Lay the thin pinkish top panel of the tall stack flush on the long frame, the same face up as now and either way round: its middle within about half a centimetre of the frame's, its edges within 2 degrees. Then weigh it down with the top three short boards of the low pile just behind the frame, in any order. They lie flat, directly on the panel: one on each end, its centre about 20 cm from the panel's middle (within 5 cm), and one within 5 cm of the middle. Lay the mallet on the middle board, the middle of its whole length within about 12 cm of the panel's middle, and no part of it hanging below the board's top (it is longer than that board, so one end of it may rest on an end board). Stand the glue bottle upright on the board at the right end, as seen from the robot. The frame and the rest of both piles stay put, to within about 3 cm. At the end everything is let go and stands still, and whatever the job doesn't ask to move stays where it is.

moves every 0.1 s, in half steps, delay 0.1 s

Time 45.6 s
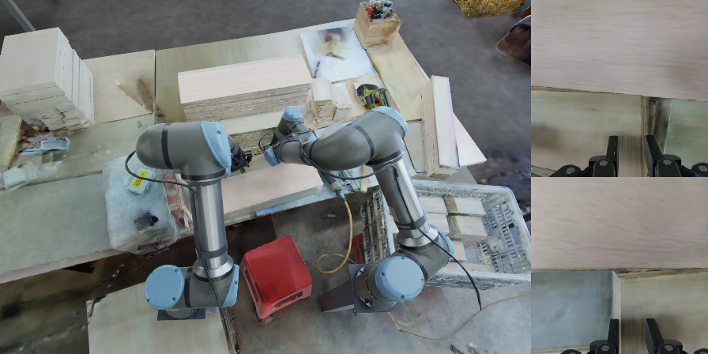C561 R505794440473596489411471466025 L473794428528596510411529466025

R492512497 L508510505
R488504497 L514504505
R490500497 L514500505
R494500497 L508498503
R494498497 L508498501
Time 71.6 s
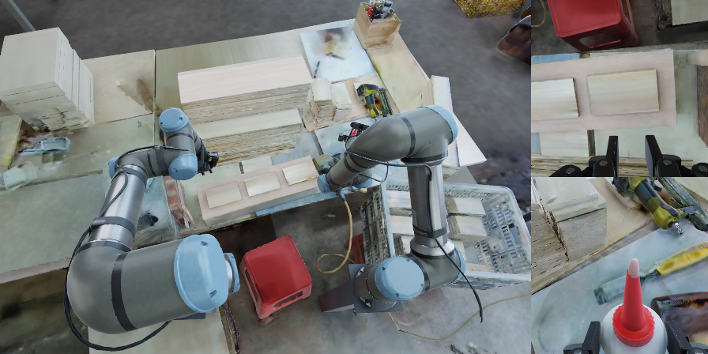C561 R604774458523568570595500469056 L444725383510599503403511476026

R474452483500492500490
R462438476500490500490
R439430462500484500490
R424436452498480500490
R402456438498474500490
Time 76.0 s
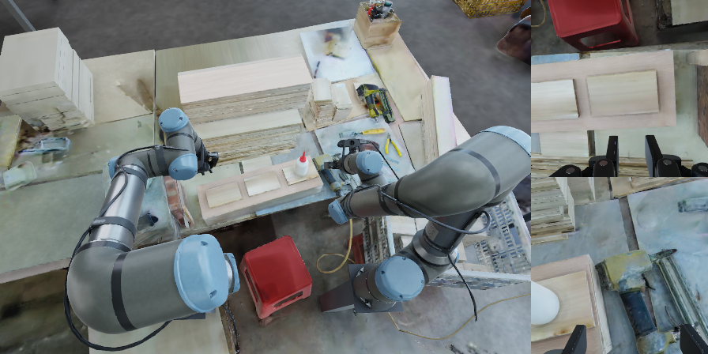C561 R581756413492589545600505506077 L444725383510599503403511476026

R618528588466520499493
R616530590464520498500
R614530592466520499494
R612530591466520499500
R606532585468520499493
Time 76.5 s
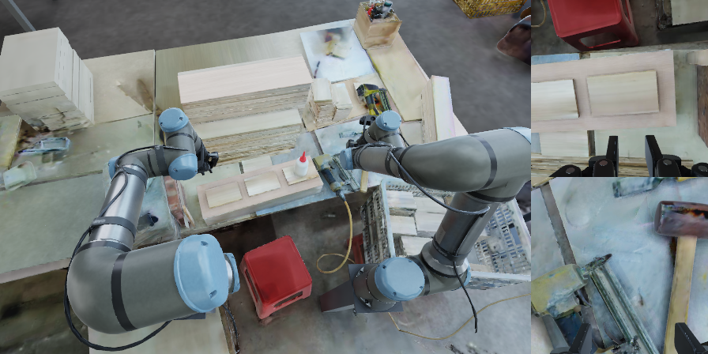C561 R605762431498598522599504491069 L444725383510599503403511476026

R601532580468518501500
R582540566476514500495
R567548557482510500500
R544566539490506499500
R537574532494504499500
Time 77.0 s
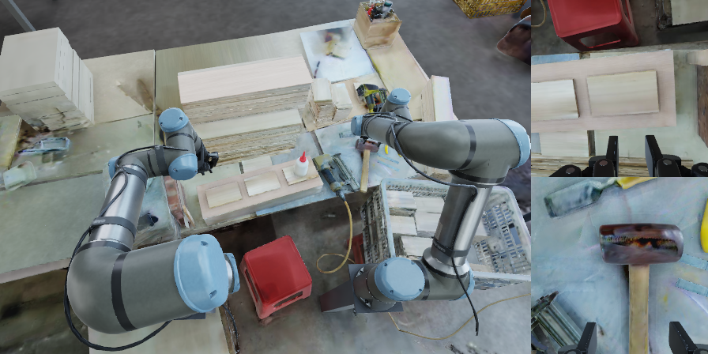C561 R624771447500600502598500478062 L444725383510599503403511476026

R520566518
R515550515
R507524507
R504510504
hold
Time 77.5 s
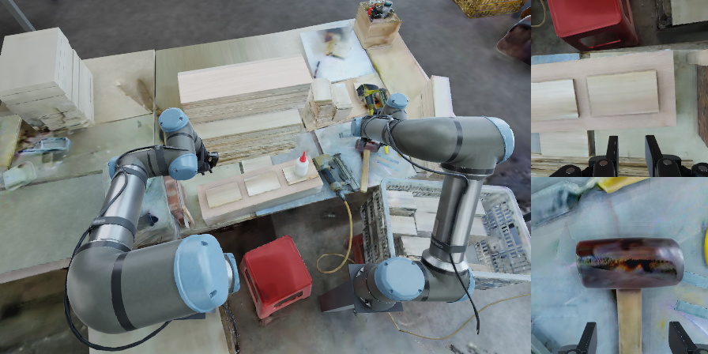C561 R628783451500600500597500477062 L444725383510599503403511476026

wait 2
R500512500
R500524500
R500546498500498500500
R499560494
R499562494498496500493
R498554496498498500493
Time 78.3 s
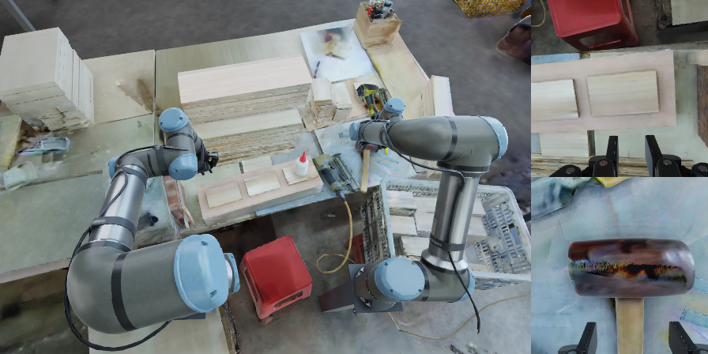C561 R628791450501600501597500478062 L444725383510599503403511476026

R498544498500498500489
R498540500500500500495
R500534498500500500493
R500532500
R500516500500500500466
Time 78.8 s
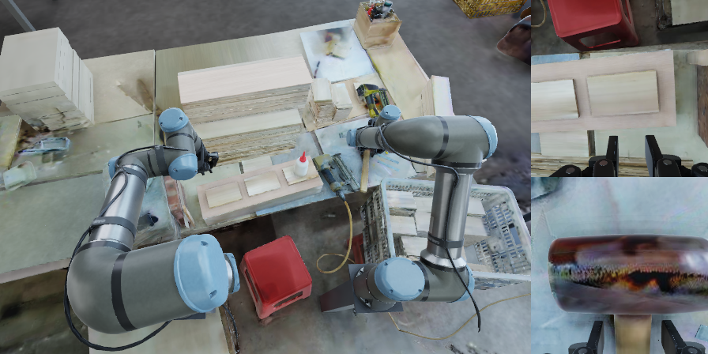C561 R628800450501600500598499479050 L444725383510599503403511476026

R500508498500500500468
R500498500500500500469
R500496500500500500484
R500482500500500500487
R500466500500500500487
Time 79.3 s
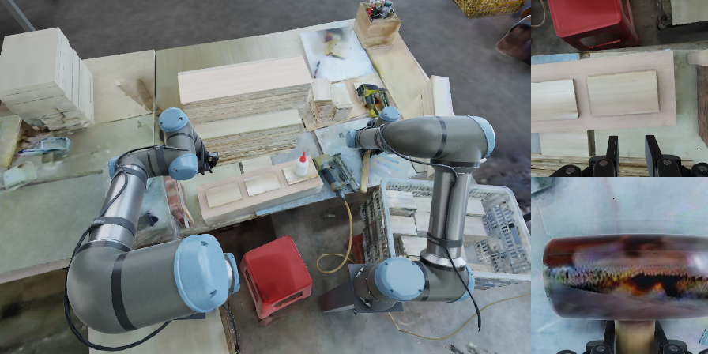C561 R628802450501600500598499479030 L444725383510599503403511476026

R500434502502500500487
R500412502
R500398502
R500400502
R500424500
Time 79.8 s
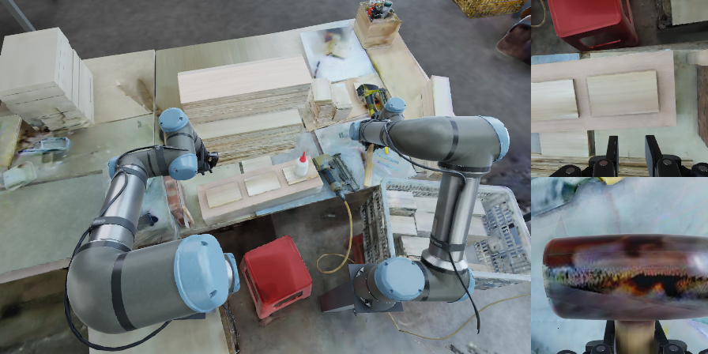C561 R628786450501600500598499479030 L444725383510599503403511476026

R500444502
R500472502
R500484504
R500496502
R500496502
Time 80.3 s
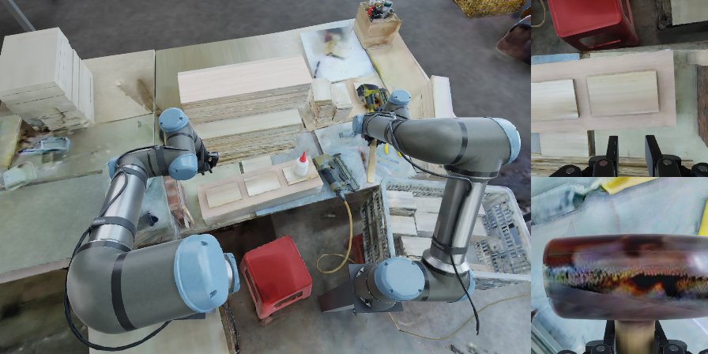C561 R628777450501600500598500479030 L444725383510599503403511476026

R500496502
R500496502
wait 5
R491490491500504500490
R479482484500508500490
R457466464498516500490
R442458452498522500490
R422454432500530500490
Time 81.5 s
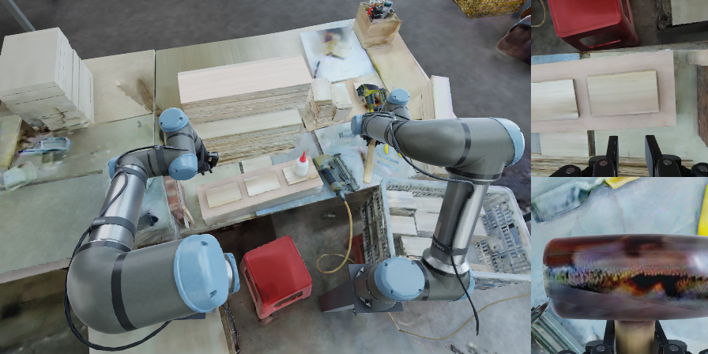C561 R623773446501600500596499472030 L444725383510599503403511476026

R413458423500536500490
R401474408500542500490
R397486403500544500490
R392498395500546500490
R390500395500548500490
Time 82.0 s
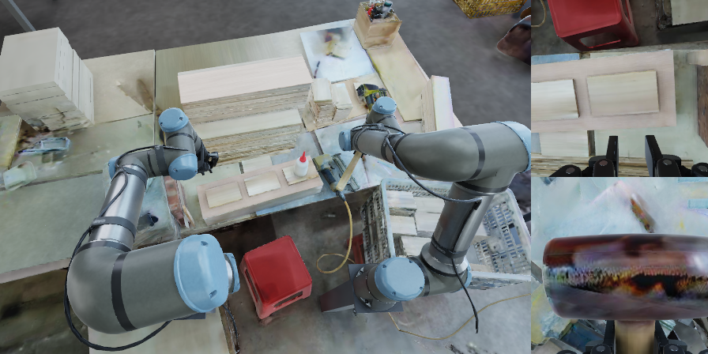C561 R602766427501600500583500445030 L444725383510599503403511476026

R388502393500550500490
R388502393500548500490
R390500393500548500490
R390500395500546500490
R383502402500544500490
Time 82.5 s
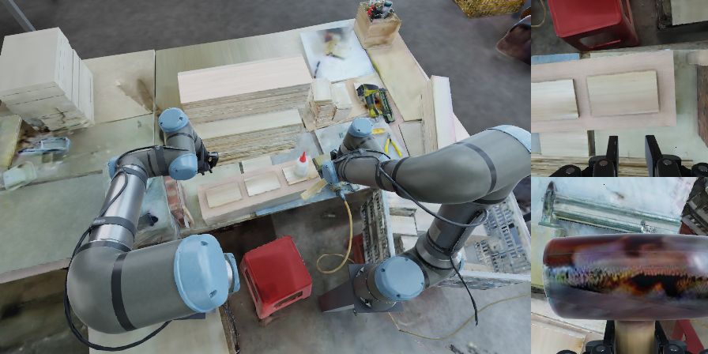C561 R577766403500600500556500417030 L444725383510599503403511476026

R376502409500538500490
R369502425500530500490
R364502432500522500490
R358502450500512500490
R353502457498506500490
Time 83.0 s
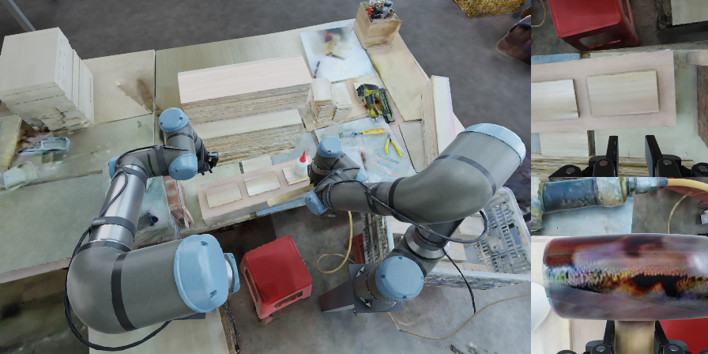C561 R547766385500600500534500406030 L444725383510599503403511476026

R350504473
R351506481
R361510506
R371512527
R388518555
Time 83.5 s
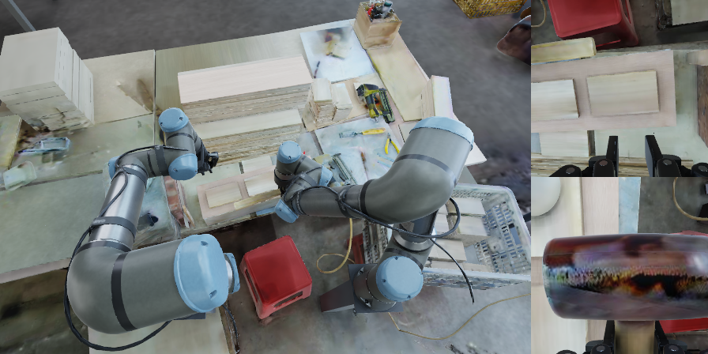C561 R510766382499600500532500405030 L444725383510599503403511476026

R399520570
R421522573
R435520564
R460528542
R471536529
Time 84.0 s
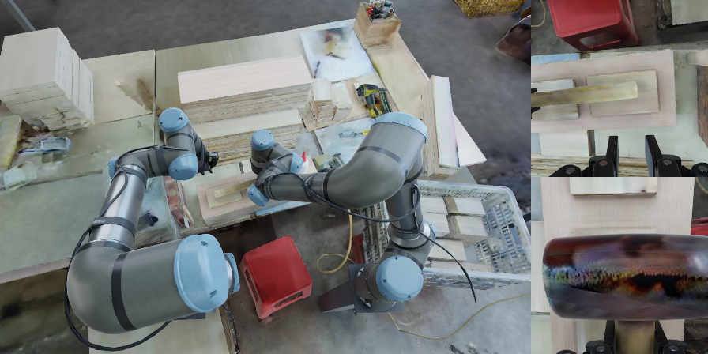C561 R493769396499600500532500405030 L444725383510599503403511476026

R491540511
R495534506
R502526500
R504524498
R504516498
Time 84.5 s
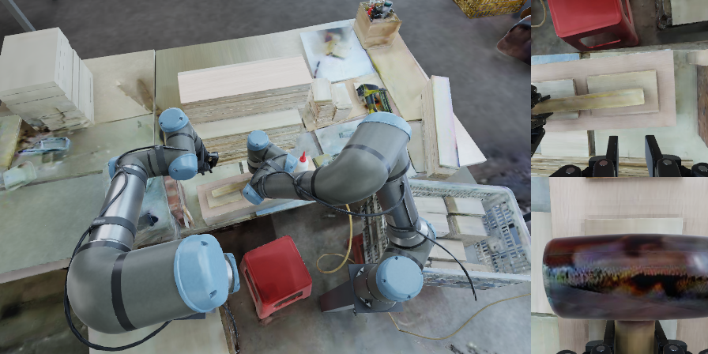C561 R490775399499600500532500405030 L444725383510599503403511476026

R504510498
R502506498
R502506498
R502506498
R502506498
R502504498
hold
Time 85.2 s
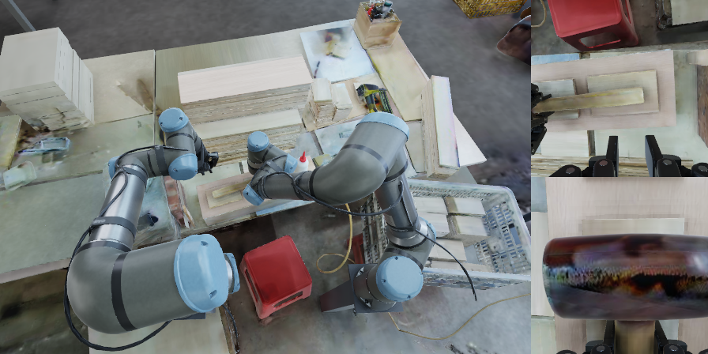C561 R490777399500600500532500405030 L444725383510599503403511476026

hold
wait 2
R500500500500500498518
R500500500500500500518
R500498502500500500518
R500498502500500500511
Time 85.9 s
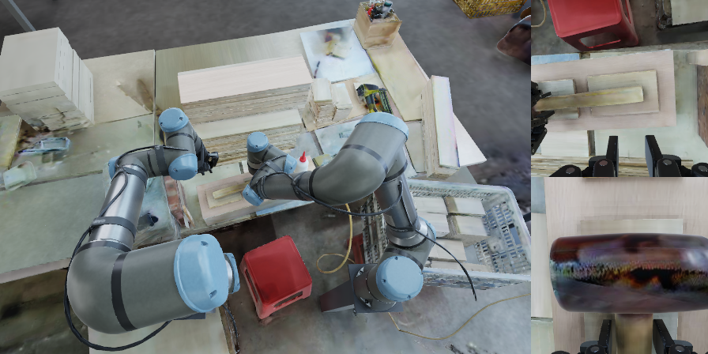C561 R490777398500600500532499405043 L444725383510599503403511476026

R502482500
R500466498
R498430496
R499408494
R507376493502500502507
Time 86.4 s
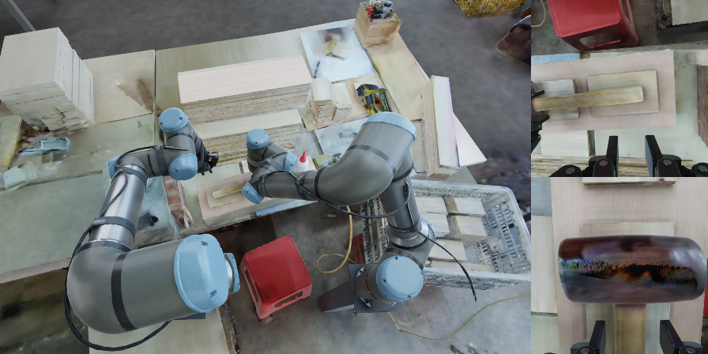C561 R491770398501600499532499405048 L444725383510599503403511476026

R513362491502498502507
R537358494502492502510
R555366497500486500500
R586384500500480500505
R602400500500476500500
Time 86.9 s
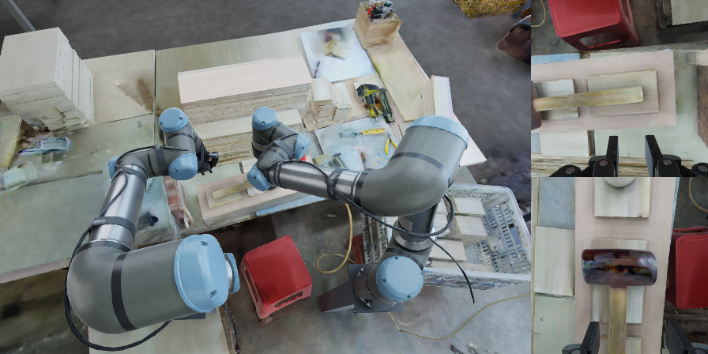C561 R498740396500600500538500407058 L444725383510599503403511476026

R624426502500470500500
R632442505500468500500
R640454506500466500500
R640456506500466500500
R640460506500466500500
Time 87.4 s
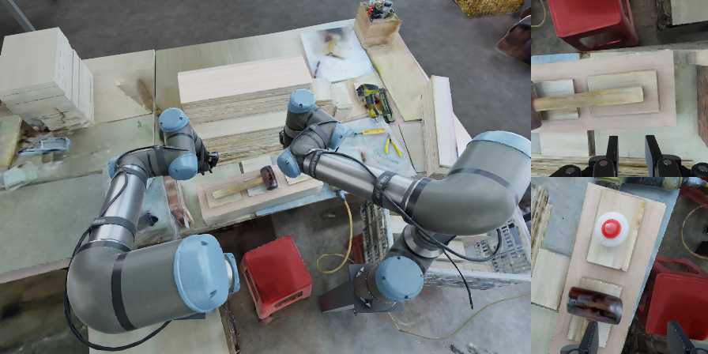C561 R527725397501600500559500419060 L444725383510599503403511476026

R638460506500466500500
R622466504500470502500
R606470504500474500500
R574480503500482500500
R554484501500488500500
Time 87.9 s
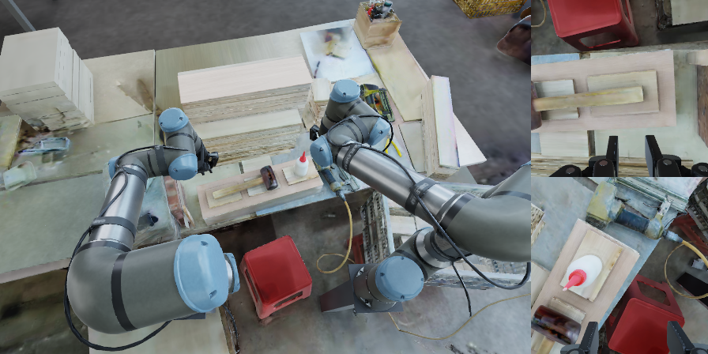C561 R555717399500600500576500435060 L444725383510599503403511476026

R526492499
R510496499
hold
hold
hold
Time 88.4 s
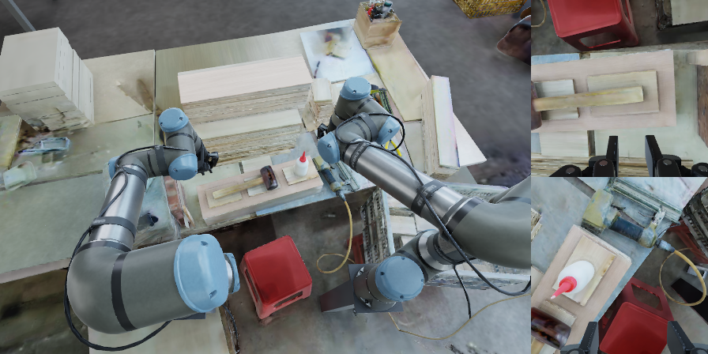C561 R560715399500600500578500438060 L444725383510599503403511476026

hold
hold
hold
hold
hold
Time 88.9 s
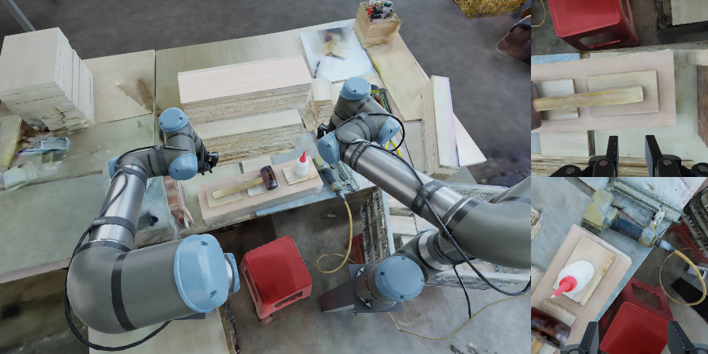C561 R560715399500600500579500438060 L444725383510599503403511476026

hold
hold
hold
hold
hold
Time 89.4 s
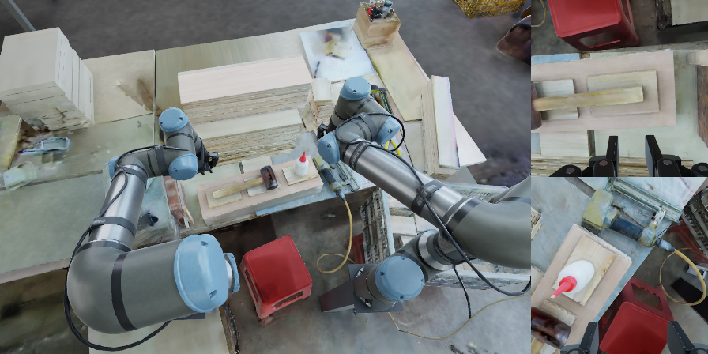C561 R560715399500600500579500438060 L444725383510599503403511476026

done
